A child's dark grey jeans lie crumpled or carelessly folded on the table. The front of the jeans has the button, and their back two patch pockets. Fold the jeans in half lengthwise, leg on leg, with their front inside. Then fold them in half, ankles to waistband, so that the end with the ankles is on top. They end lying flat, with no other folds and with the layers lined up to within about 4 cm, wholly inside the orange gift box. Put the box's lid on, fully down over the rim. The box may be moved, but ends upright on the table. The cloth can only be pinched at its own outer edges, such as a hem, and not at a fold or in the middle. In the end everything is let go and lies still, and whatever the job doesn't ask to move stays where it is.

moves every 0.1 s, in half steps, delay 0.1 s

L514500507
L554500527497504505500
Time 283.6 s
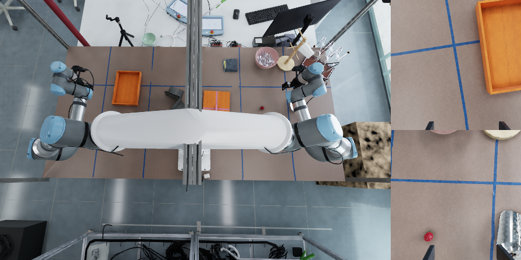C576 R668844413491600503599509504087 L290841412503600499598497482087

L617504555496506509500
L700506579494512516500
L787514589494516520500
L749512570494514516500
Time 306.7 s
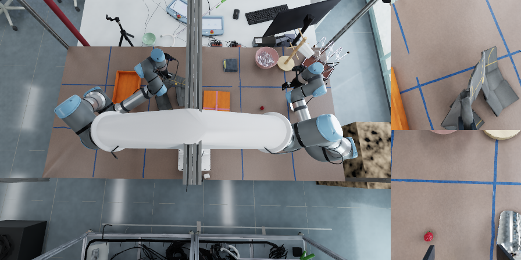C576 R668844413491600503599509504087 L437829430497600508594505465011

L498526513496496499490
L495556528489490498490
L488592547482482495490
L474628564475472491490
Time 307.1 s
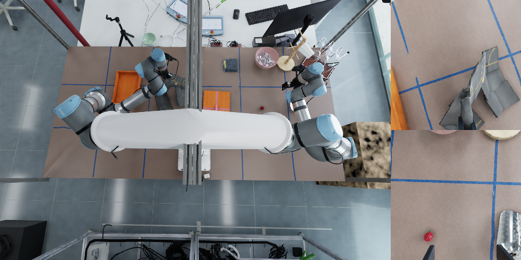C576 R668844413491600503599509504087 L437832431497600506594505467011

L458658578469466489490
L434682584466460487490
L413696584461456486490
L388700577460452485490
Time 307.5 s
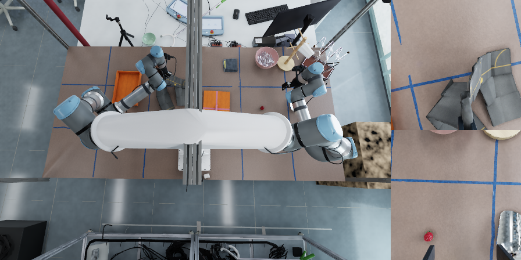C576 R668844413491600503599509504087 L432853441502600492598496481011

L370696565460450485490
L357684551460450485490
L353666536464454485490
L359642524467458488490
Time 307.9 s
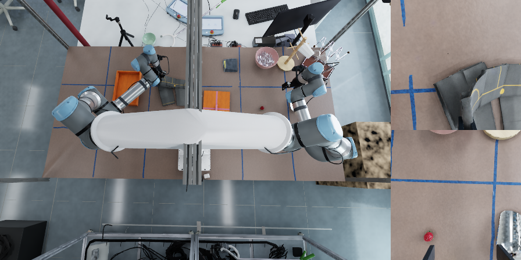C576 R668844413491600503599509504087 L417876449512597477599489503011

L378612512473466489490
L406580504479474491490
L437550501487484494490
L461528500492490497490
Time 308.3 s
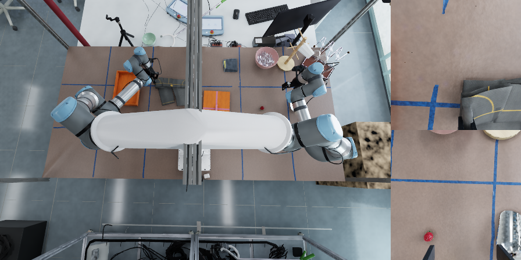C576 R668844413491600503599509504087 L403889451519593469597486517011

L480514501496494499490
L490506501
L494502501
hold
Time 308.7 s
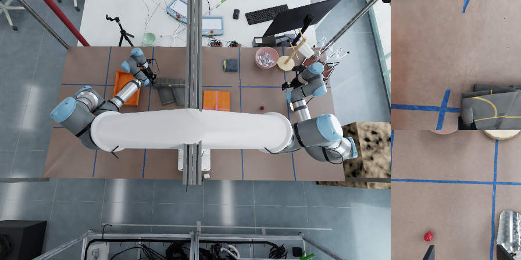C576 R668844413491600503599509504087 L401891451520593468597486520011

hold
hold
hold
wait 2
L501500498501500498529
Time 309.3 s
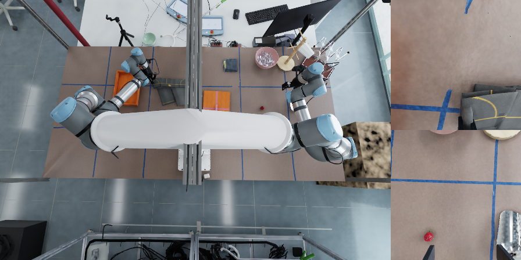C576 R668844413491600503599509504087 L401891451520592468597486520011

L501500498501500498529
L501500498501502498529
L498502499500502500529
L498502499500500500522
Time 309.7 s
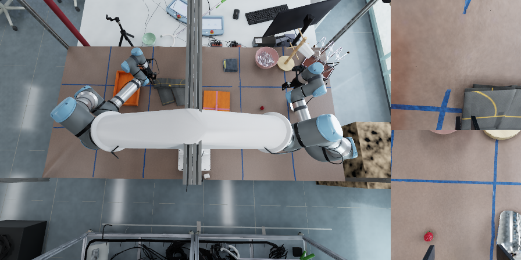C576 R668844413491600503599509504087 L401891451521592468597485520033

L498502499500500500507
hold
hold
hold
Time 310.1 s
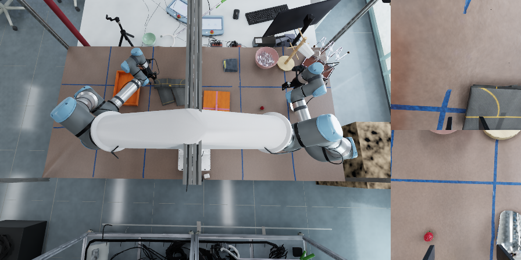C576 R668844413491600503600509504087 L401891451521592468597485520040

hold
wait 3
L500490500500502500500
L501480498
L501470496503512499500
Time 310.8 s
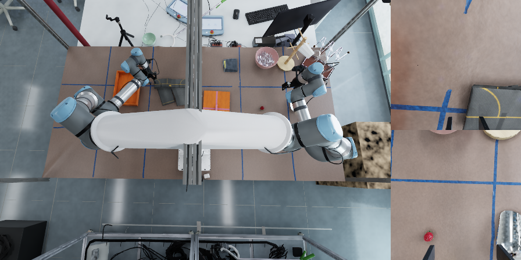C576 R668844413491600503599509504087 L401891451521592468597485520040

L502460494507520500500
L501456491512532501500
L502454487514542500500
L502454482517550499500
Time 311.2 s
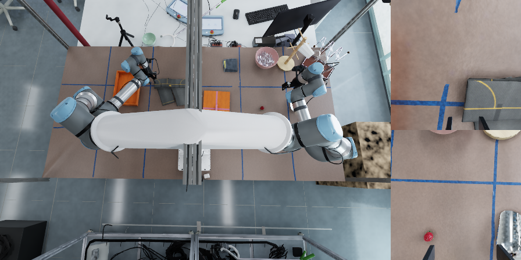C576 R668844413491600503600509504087 L401887450518593469598485512040

L503454481520554499500
L506456477520558499500
L507456476520558499500
L507456476520558499500
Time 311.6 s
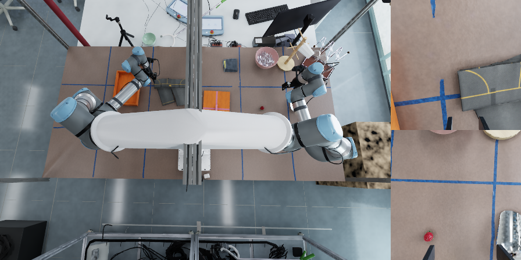C576 R668844413491600503600509504087 L401881448512595473598484490040

L507456476520558499500
L507456476520558499500
L506456477520560499500
L506456477520560499500
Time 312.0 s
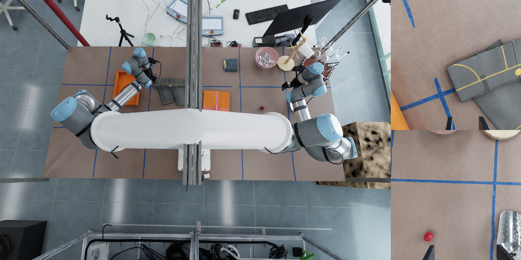C576 R668844413491600503600509504087 L402876445507597479593486465040

L506456477520560499500
L507456476520560499500
L507456476522558500500
L507456476522558500500
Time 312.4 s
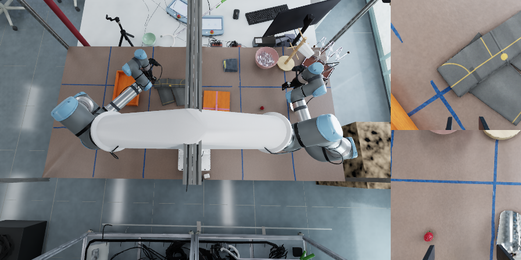C576 R668844413491600503600509504087 L403870442503599487579490440040

L507456476522558500500
L507456476520558499500
L507456476520560499500
L507466483514546500500
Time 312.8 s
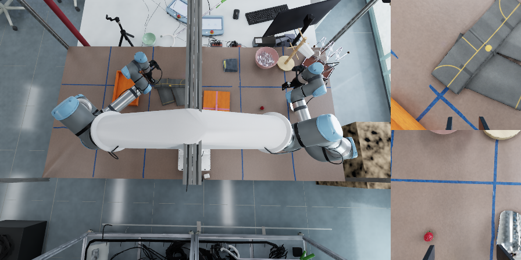C576 R668844413491600503600509504087 L403866440501600494565495424040

L505478489510532499500
L504486493507518500500
L502494497503510499500
L502496497
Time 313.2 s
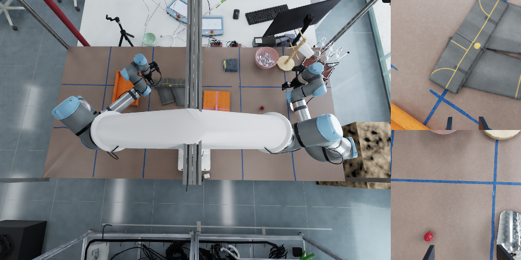C576 R668844413491600503600509504087 L404862438500600500552500415040

hold
hold
hold
hold
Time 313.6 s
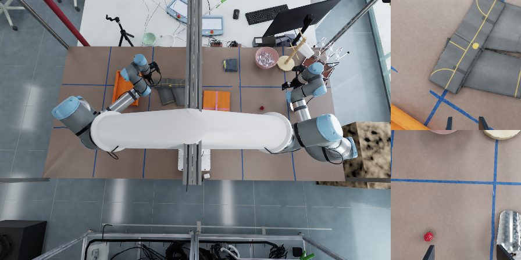C576 R668844413491600503600509504087 L404862438500600500551500414040

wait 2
L506516506500506500500
L521552519500528500500
L543598533502554501500
L563638542502578501500
L570654542502588501500
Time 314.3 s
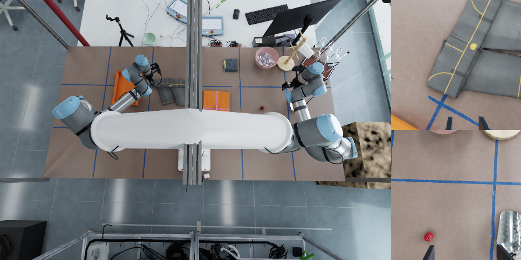C576 R668844413491600503600509504087 L406867440500600500542500409040

L564638533500580500500
L546598521500558500500
L530562513500536500500
L516532508500518500500
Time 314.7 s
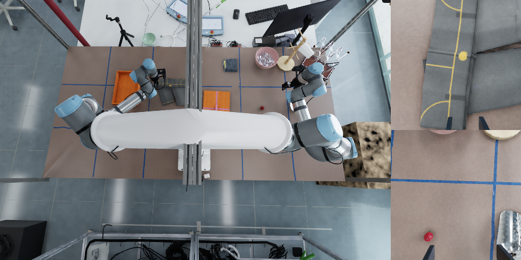C576 R668844413491600503600509504087 L413884444500600500511500401040

L508516506500508500500
L505506503
L503502502
hold
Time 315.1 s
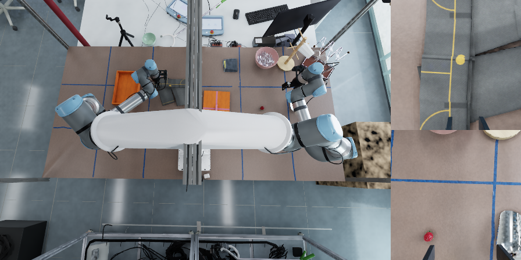C576 R668844413491600503600509504087 L415887444500600500505500400040

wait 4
L498502499
L498504499
L498506499
L498508499
L497510501
L497510501
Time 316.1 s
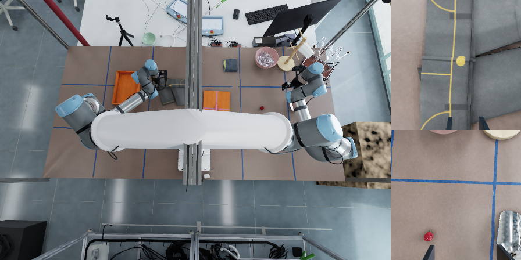C576 R668844413491600503600509504087 L415887444500600500505500400040

L497510501
L498508499
L500508500
L500508500
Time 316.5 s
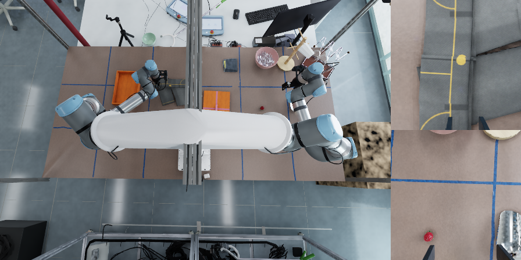C576 R668844413491600503600509504087 L415888444500600500505500400040

L500508500
L500510500
L500510500
L500510500
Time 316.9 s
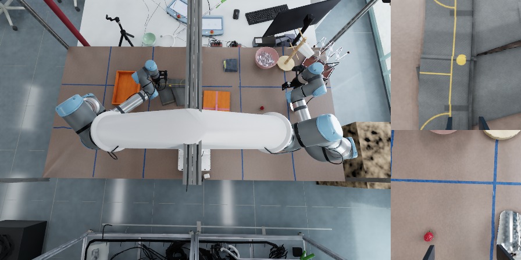C576 R668844413491600503600509504087 L415889444500600500505500400040

L500508500
L500508500
L500508500
L500508500
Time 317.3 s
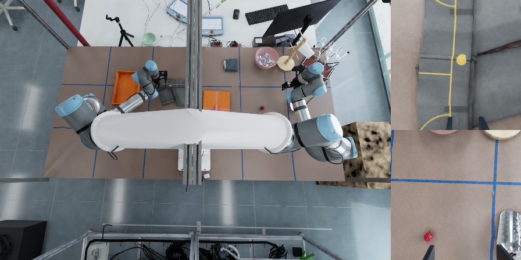C576 R668844413491600503600509504087 L415890444500600500505500400040

L500508500
L500508500
L500508500
L500510500
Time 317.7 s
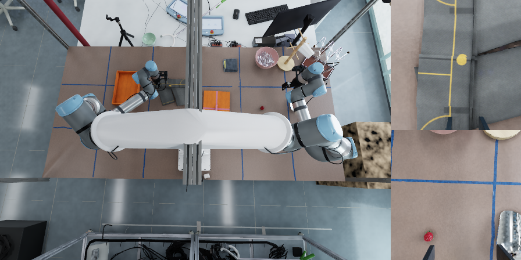C576 R668844413491600503600509504087 L415891444500600500505500400040

L498510499
L498508499
L498508499
L500508500
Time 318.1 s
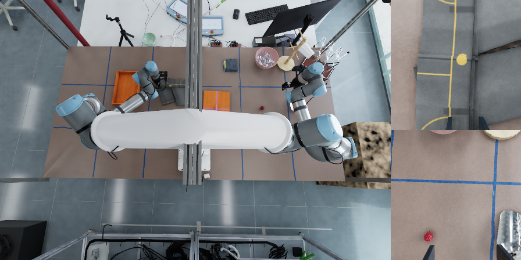C576 R668844413491600503600509504087 L415892444500600500505500400040

L500510500
L500508500
L500508500
L500508500
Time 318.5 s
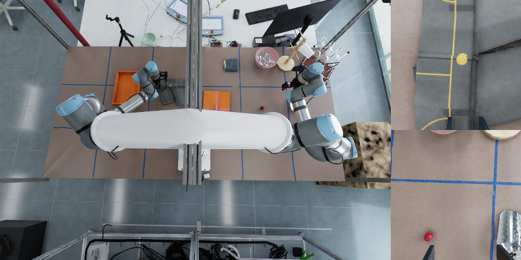C576 R668844413491600503600509504087 L415893444500600500505500400040

L500508500
L500508500
L501508498
L501508498
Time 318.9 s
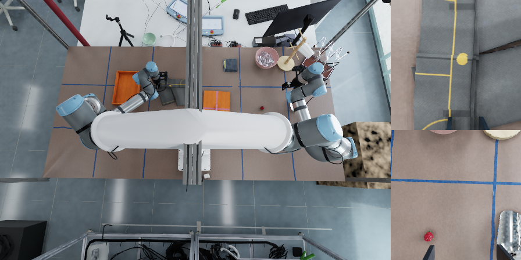C576 R668844413491600503600509504087 L415894445500600500505500400040

L500508500
L500508500
L500508500
L498508499
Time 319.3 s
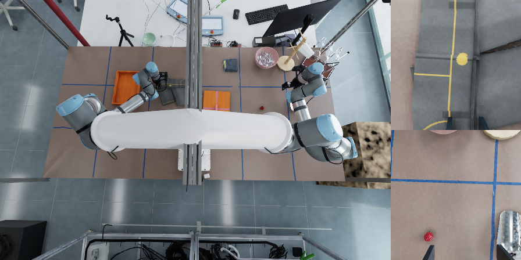C576 R668844413491600503600509504087 L415895445500600500505500400040

L498508499
L500500500
hold
hold
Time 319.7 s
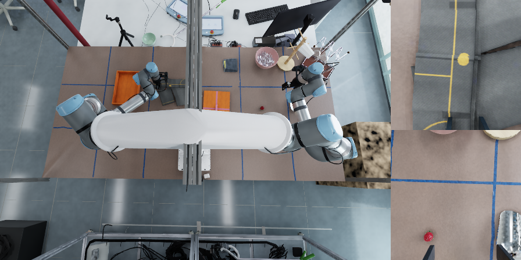C576 R668844413491600503600509504087 L415895445500600500505500400040

hold
L500498500500500500460
L500498500500500500460
L500498500500500500460
hold
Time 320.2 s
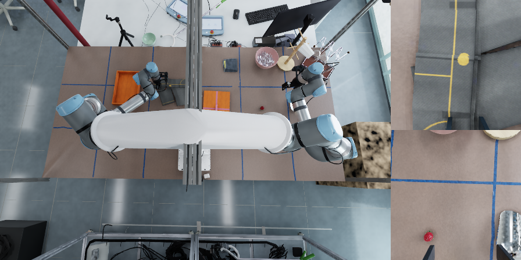C576 R668844413491600503600509504087 L415895445500600500505500400035

L499500497500500500471
L497502498500500500484
L497502498500500500488
L497502498500500500488
